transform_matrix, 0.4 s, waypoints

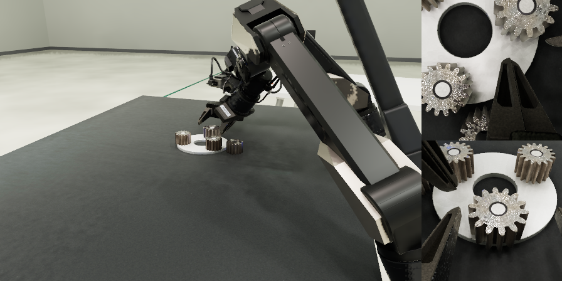R 382 -155 43, 18 96 -22, 98 -18 2, 77. L 341 -101 47, 55 -29 -78, -45 -89 2, 0. Camera 99 760 332, 29 -90 -34, -95 -30 0
right matrix: 0.021 0.983 0.184 0.382 0.217 -0.184 0.959 -0.155 0.976 0.020 -0.217 0.043; gripper: 0.077
left matrix: 0.700 -0.450 0.554 0.341 -0.342 -0.893 -0.293 -0.101 0.626 0.015 -0.779 0.047; gripper: 0.000

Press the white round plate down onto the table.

right matrix: 0.047 0.983 0.175 0.381 0.216 -0.181 0.959 -0.139 0.975 -0.007 -0.221 0.017; gripper: 0.076
left matrix: 0.704 -0.447 0.552 0.340 -0.348 -0.894 -0.281 -0.097 0.619 0.006 -0.785 0.013
